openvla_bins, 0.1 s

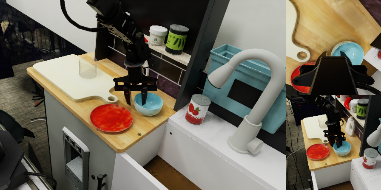R -16 10 531, 3 83 56, 100 0 -7, 27. Camera 331, 16 -82 -56

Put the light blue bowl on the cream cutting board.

128 128 128 131 129 125 0
